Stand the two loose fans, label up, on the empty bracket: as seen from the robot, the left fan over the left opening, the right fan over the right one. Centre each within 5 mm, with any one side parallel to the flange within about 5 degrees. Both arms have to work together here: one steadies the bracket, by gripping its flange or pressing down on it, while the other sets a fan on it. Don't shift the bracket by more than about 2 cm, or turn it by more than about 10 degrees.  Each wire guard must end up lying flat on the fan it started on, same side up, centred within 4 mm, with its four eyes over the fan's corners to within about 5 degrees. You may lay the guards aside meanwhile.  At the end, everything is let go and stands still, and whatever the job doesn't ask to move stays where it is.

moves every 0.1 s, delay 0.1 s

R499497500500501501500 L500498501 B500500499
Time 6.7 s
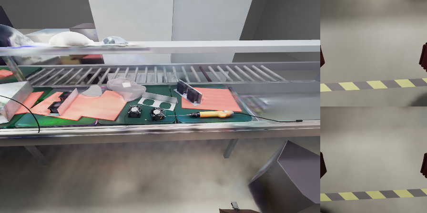C538 R598743313498591541600502500092e605650193 L401744294500590544600500500092e396645174 E500538

R497494503500503501500 L501498499
R492484505497507504500 L503489499498500500500
R488473507495510507500 L505481500
R486466509495513508500 L506472503497500499500
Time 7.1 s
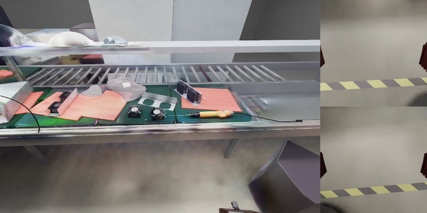C538 R596737313496593536599507491092e602651195 L401738296499590543600501500092e396645175 E500538

R484464509495515509500 L507466504496501499500
R483463509495515509500 L507463504496501500500
R483463509494514509500 L507462504496501500500
R483463509494514509500 L508462504496501500500
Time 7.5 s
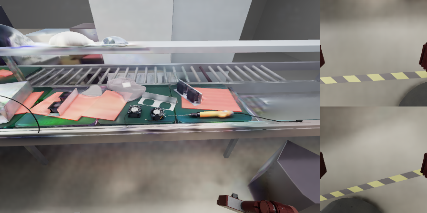C538 R589721315491595528593518469092e594652202 L404723296500593537600501498092e395646177 E500538

R483462510494515509500 L508462505496500500500
R483462509494515509500 L508462505496501499500
R483462510495514509500 L508462505496501499500
R483463509495514510500 L508462505496501500500
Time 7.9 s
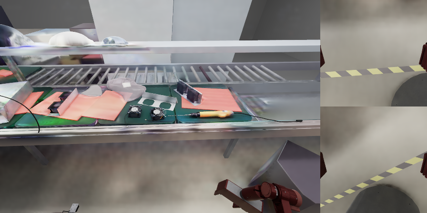C538 R582705317484596521581525447092e586652213 L406705299499595532600502497092e395648185 E500538

R483463509494515510500 L508462505496501500500
R483462509494515509500 L508462505496501499500
R482462509494514509500 L508461506496501499500
R483462509494514509500 L508461506496501500500
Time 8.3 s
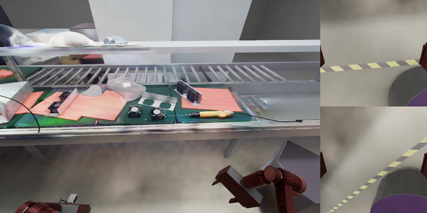C538 R575689320474595516563529428092e578649224 L409688301500596526600501496092e397651199 E500538

R483462510494515509500 L508461506496501500500
R483462509494515509500 L509461506496501500500
R483462509494514509500e492491525 L509461506497501500500
R483462509494514509500e495491524 L508461506497501499500e515497544
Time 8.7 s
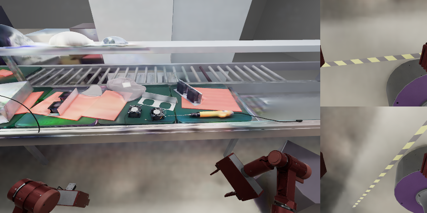C538 R568673322465593512541527413092e571645236 L412671303499598521600502494092e400651216 E500538

R483462509495514509500 L508460506496501499500e516494547
R483462509495514510500 L509460506496501500500
R483462508494514510500 L508460506496501500500
R482462508494515509500e496490521 L508460506496501500500
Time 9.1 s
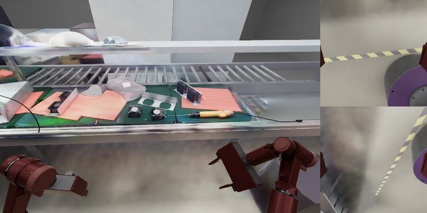C538 R561657325455588512517522404092e567641245 L415654306500599515600501493092e399646237 E500538

R482462509494515509500e500491519 L508460506497502500500
R484463509494513509500 L502461505496503502500e428456555
R483462508494514509500 L503461506496502501500e447452552
R483462508494514509500e492487517 L503460506497502501500
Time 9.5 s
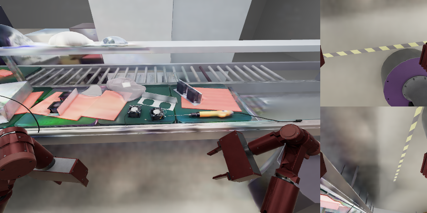C538 R554641327447583514493513401092e564635253 L419637308501599510600500492092e380631259 E500538

R482462508494514510500e497489516 L504461506496501500500
R485466508495513508500 L505468504497501500500e482461531
R486469507496511507500 L504474503498501501500e486467523
R490479505497507505500e501496508 L501484503
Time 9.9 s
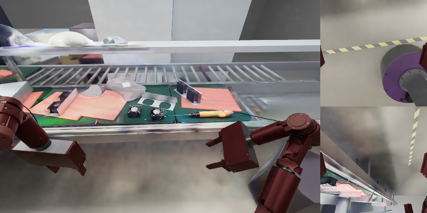C538 R547627330440578519473502404092e561631259 L421623310500600506600500491092e371616273 E500538

R494489503499504503500e512503504 L500493501
R499496503 Le490490502
R499499502 Le489491501
R499499502
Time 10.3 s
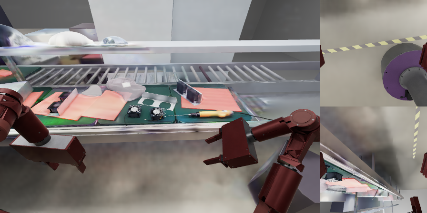C538 R546624330439577519470500405092e562630260 L421621311500600506600500491092e369612276 E500538

R499499502
R499499502
R499499502
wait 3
B505500500
B510501500
B515501500
B518502500
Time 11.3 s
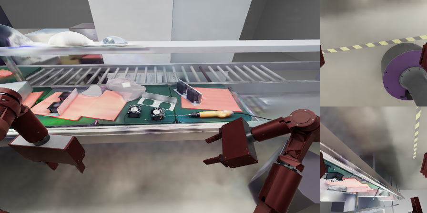C538 R546624331439577520469500405092e562630261 L421621312500600506600500491092e368611277 E500538

B520502500
B520503500
B520503500
B520503500
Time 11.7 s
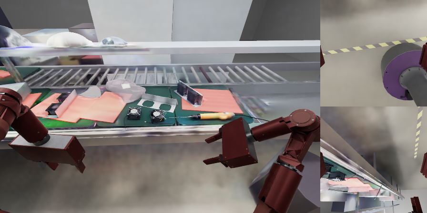C538 R547620334439577520469500405092e563627263 L422617314500600506600500490092e369607279 E500538

B520503500
B519502500
B519502500
B519502500
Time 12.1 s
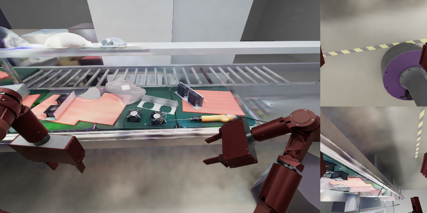C538 R547623334439577520469500405092e562630263 L422620315500600506599500490092e368610280 E500538

B520503500
B520503500
B520503500
B520503500
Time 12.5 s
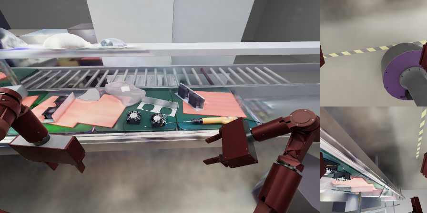C539 R544622333439577519470500404092e560629263 L419619312500600506600500492092e366609276 E500538

B520503500
B520503500
B519503500
B519503500
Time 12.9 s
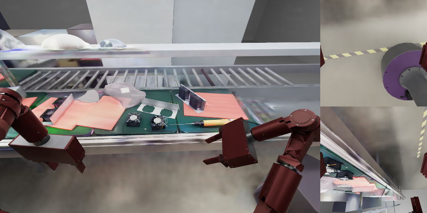C538 R544620332439577521468500405092e559626262 L419617314500600506599500489092e365607280 E500538

B519503500
B520503500
B520502500
B520502500
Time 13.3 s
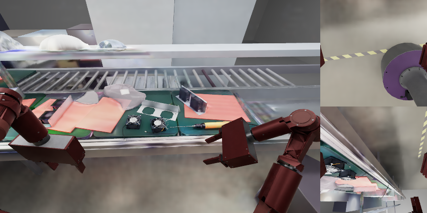C538 R547622333439577521468500405092e561628262 L421619315500600506599500489092e368609280 E500538

B520502500
B520503500
B519503500
B519503500
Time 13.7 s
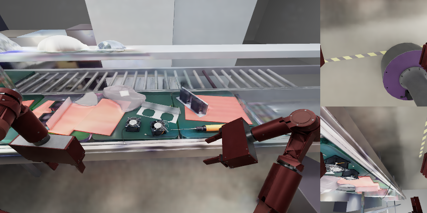C539 R544623333439577520469500405092e559629263 L418620314500600506599500490092e365610279 E500538

B519503500
B520503500
B520503500
B520503500
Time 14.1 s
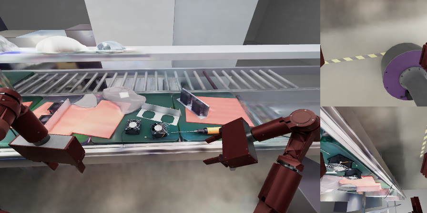C538 R546622332439577520469500405092e562629262 L421619313500600506600500490092e368609278 E500538

B520503500
B520503500
B520503500
B519502500
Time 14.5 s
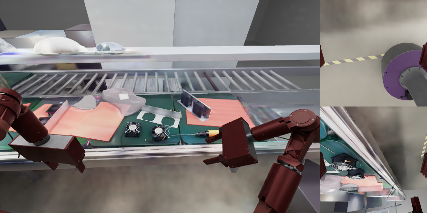C538 R546619332439577520470500405092e562626262 L421616312500600506600500491092e368606277 E500538

B519502500
B519502500
B520503500
B520503500
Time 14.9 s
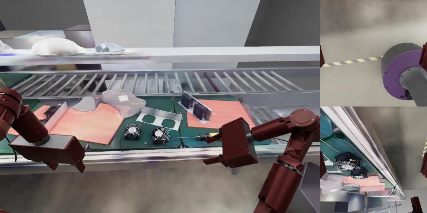C538 R547620334439577520469500405092e562626264 L422616315500600506600500491092e369606279 E500538

B520503500
B520503500
B520503500
B520503500
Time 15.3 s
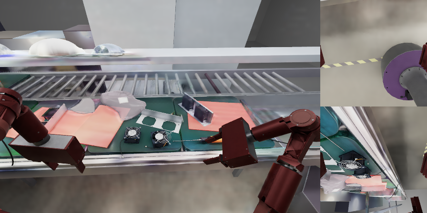C538 R545619335439577519470500405092e561626264 L420616314500600506600500491092e367606279 E500538

B519503500
B519503500
B519503500
B520502500
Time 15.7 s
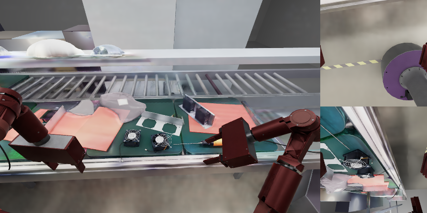C539 R543623334439577520469500405092e558630263 L417620314500600506600500490092e364610279 E500538

B520502500
B520502500
B520503500
B520503500
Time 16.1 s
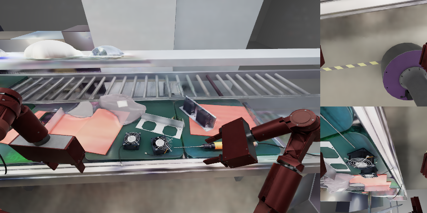C538 R545621334439577520469500405092e561628264 L420618315500600506600500490092e367608280 E500538

B519503500
B519503500
B519503500
B520503500
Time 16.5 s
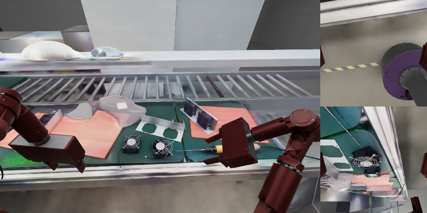C537 R547615332439577521468500405092e561622261 L421612314500600506599500489092e367602280 E500538

B520503500
B520503500
B520503500
B520502500
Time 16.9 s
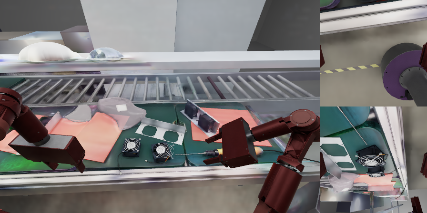C538 R545620333439577520468500405092e559626262 L419616314500600506599500490092e366607280 E500538

B520502500
B520502500
B519503500
B519503500
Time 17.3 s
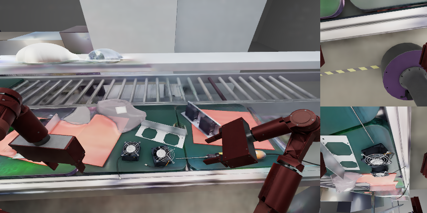C538 R547621333439577520469500405092e562627263 L421618314500600506600500491092e368608278 E500538

B519503500
B519503500
B520503500
B520503500
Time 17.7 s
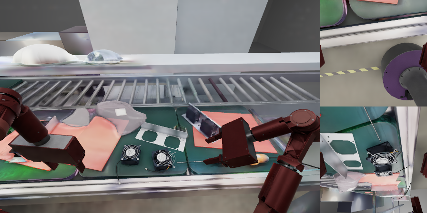C538 R546621334439577519470500405092e562627264 L421618313500600506600500492092e368608277 E500538

B520503500
B520503500
B520502500
B520502500
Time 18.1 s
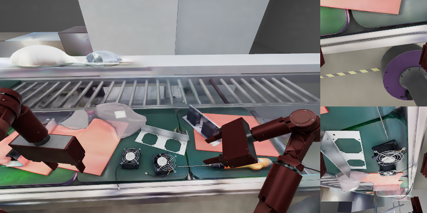C538 R546621331439577520468500405092e561628261 L420618313500600506599500490092e367608278 E500538

B520502500
B519503500
B519503500
B519503500
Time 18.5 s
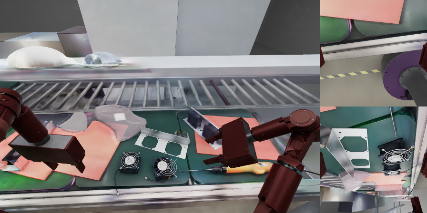C537 R547619333439577521467500406092e561626263 L422616316500600506599500488092e368606282 E500538

B520503500
B520503500
B520503500
B520503500
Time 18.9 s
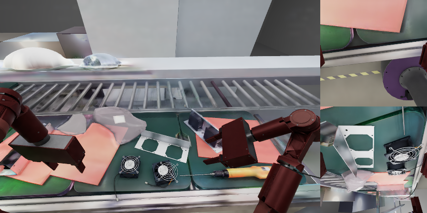C539 R548620330439577520469500405092e563626259 L422617311500600506599500490092e369607276 E500538

B520503500
B519502500
B519502500
B519502500
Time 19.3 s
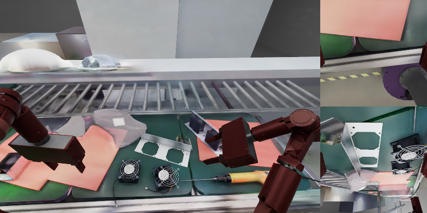C538 R548618330439577520469500405092e563625260 L423615310500600506600500491092e369605275 E500538

B520503500
B520503500
B520503500
B520503500
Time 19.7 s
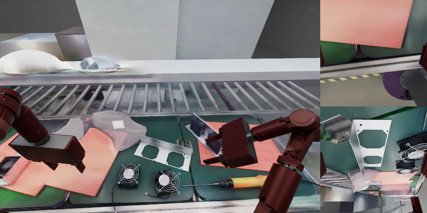C537 R547621334439577520468500405092e561627263 L421617316500600506599500489092e368607281 E500538

B520503500
B520503500
B520503500
B519503500
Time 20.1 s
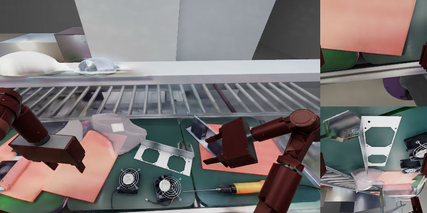C538 R546622333439577520469500405092e561628263 L421619313500600506600500491092e367609278 E500538

B519503500
B519502500
B515502500
B510502500
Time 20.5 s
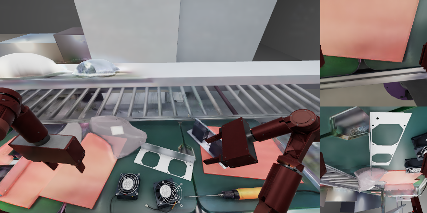C539 R548621330439577520469500405092e563628259 L423618310500600506600500491092e369608274 E500538

B505501500
hold
hold
hold
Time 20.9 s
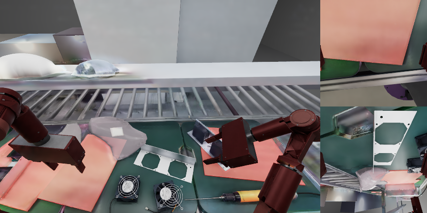C538 R545620331439577520469500405092e561626261 L420617311500600506600500490092e367607276 E500543

E500617
E500617
E500571
E500518
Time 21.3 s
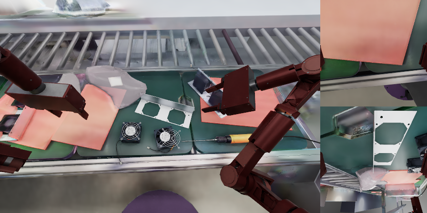C557 R546615330439577520468500405092e561621259 L421612311500600506599500489092e367602277 E500559

hold
hold
L505499501500501499500e500498502
L516498503501503499500e502491507
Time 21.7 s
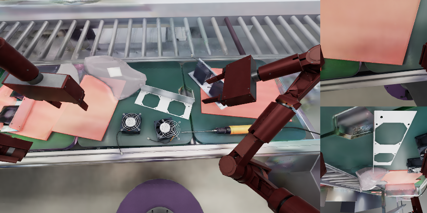C562 R545616330439577520469500405092e561622260 L421613311501600506599500489092e367601277 E500562

L530496505502504499500e503482514
L543495505502505499500e505473520
L551496503502506498500e506465523
L554499499502506498500e507459524
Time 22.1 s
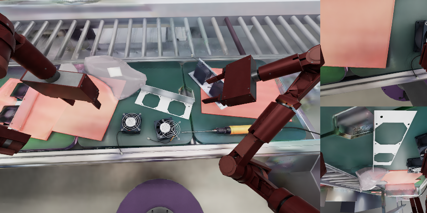C562 R545616330439577520469500405092e561622260 L438611312504600508598498482092e369591284 E500562

L553503495501505500500e509454524
L549508491499503501500e510450523
L541513490498500501500e510448519
L532516491497497501500e509448515
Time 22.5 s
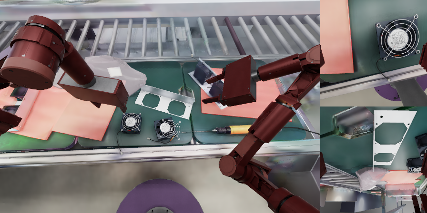C562 R545616330439577520469500405092e561622260 L460615309504600506598497479092e373571293 E500562

L523518493496495502500e509449512
L515518496497493502500e509453508
L508516499498492502500e508459505
L503514501498493502500e506466502
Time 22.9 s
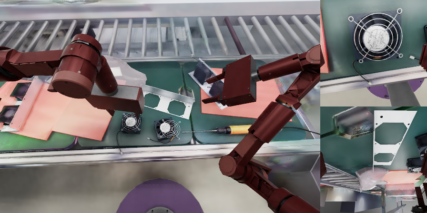C562 R545616330439577520469500405092e561622260 L468623306501600501599499489092e376552297 E500562

L501510502499494501500e505475501
L500505502499496500500e502486500
L500502501e501495500
hold
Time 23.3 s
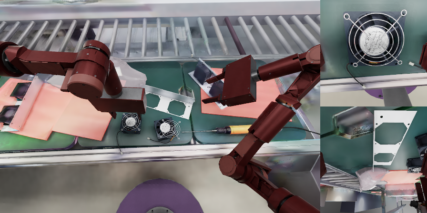C562 R545616330439577520469500405092e561622260 L468626307500600500600500495092e378544298 E500562

hold
hold
hold
R499501500500500500460
R499502500500500500460 L500501501
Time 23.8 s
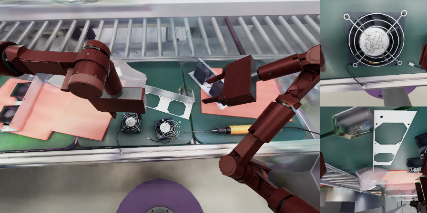C562 R545616330439577520469500405070e562623259 L468626307500600500600500495092e378544298 E500562

R497507501500500500460e515510496 L501505501
R495512501500500500467e519514492 L501509501
R496514501500500500484 L501510502
R495513502500500500495 L501511502
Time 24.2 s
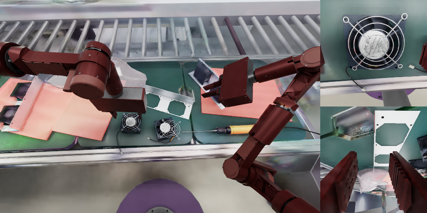C562 R544620331439576521468500405026e566626257 L468628308500600500600500495092e378544298 E500562

R495510501e515509494 L501508502
R495510500e519511493 L500508501
R496513501 L500510500e502512501
R497510501 L500508500500501501500e502512501
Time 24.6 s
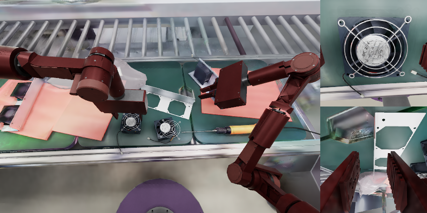C562 R542624331439576521468500405025e570630254 L469632308501600500600499495092e379547298 E500562

R496510501e511507493 L500508500
R494512501500501500500e514509492 L501510500
R497510501 L500508500
R496510501 L500508500
